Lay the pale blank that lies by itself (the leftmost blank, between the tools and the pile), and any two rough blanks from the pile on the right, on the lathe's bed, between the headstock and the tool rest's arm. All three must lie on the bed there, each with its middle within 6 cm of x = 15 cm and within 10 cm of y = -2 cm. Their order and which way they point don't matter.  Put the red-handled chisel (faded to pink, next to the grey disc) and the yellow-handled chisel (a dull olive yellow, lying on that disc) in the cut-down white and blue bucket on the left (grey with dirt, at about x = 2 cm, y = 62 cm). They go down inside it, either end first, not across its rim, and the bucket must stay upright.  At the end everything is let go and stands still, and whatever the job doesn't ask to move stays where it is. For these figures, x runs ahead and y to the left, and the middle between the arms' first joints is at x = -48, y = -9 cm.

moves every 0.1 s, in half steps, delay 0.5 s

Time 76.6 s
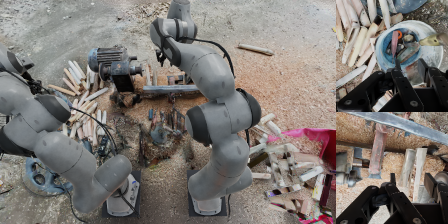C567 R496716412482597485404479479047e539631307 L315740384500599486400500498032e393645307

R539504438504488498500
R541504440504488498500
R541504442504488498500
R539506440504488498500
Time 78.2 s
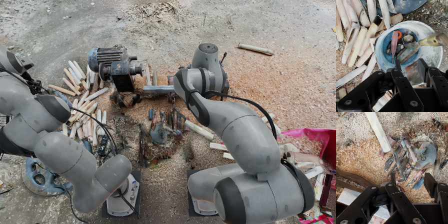C567 R528721362493599489417488445047e553621255 L315740384500599486400500498032e393645307

R516570495504486498500
R514572501504486498500
R514574501504488498500
R512572503504488498500
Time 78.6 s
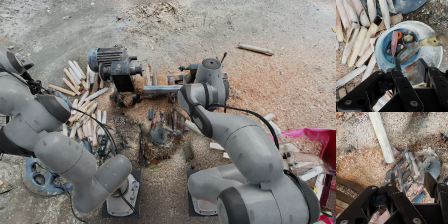C567 R534732355496599491424491436047e555622251 L315740384500599486400500498032e393645307

R512572505504488498500
R512572503504488498500
R514572501502488498500
R514574503504488500500
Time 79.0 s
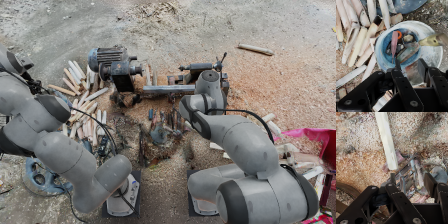C567 R537746353498600493430494429047e554621255 L315740384500599486400500498032e393645307

R514572503504488500500
R512566503504488498500
R508542504502492498500
R506532506502494498500
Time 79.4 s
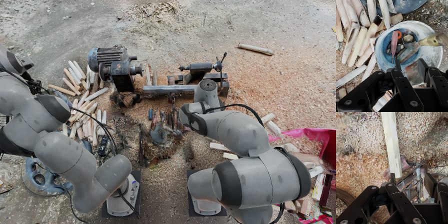C567 R539760353500600494436496423047e552620266 L315740384500599486400500498032e393645307

R508530504502494500500
R508536502502494500500
R506532502
R504520504502496500500
